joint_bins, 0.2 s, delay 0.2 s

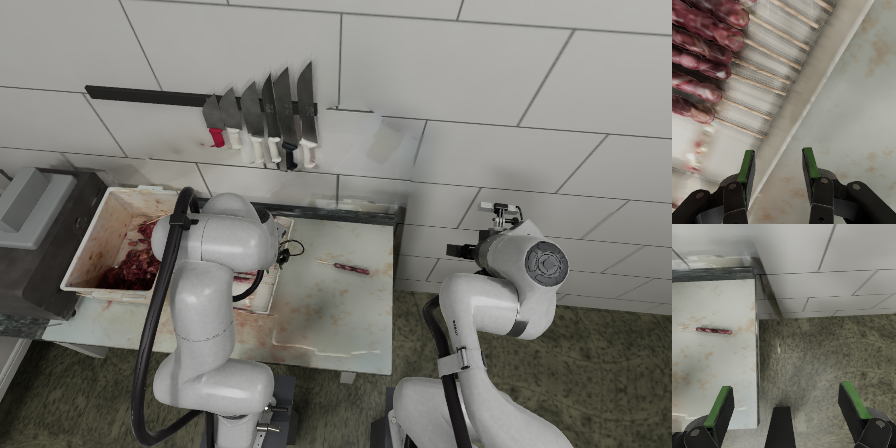R joints -3 -64 -7 -160 -3 127 -4, 353 -313 557, 51 0 -86, 0 -100 0, 91. L joints 0 28 1 -140 -3 167 -19, 457 267 99, -4 -1 -100, 41 -91 0, 47. Camera -92 -1 1356, 52 4 -85, 10 -100 2

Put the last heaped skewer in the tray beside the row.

128 128 128 128 128 128 128 255 123 130 126 132 139 126 140 130
